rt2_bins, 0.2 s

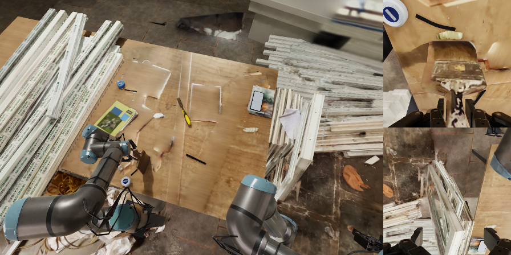R 197 -595 522, 48 1 -88, -1 100 0, 88. L 319 438 209, -1 -65 -76, 100 -2 1, 35. Camera 60 33 1358, 41 11 -90, 27 -96 0

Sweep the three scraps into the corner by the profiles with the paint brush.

0 128 128 128 128 128 128 0 128 137 128 128 128 131 255
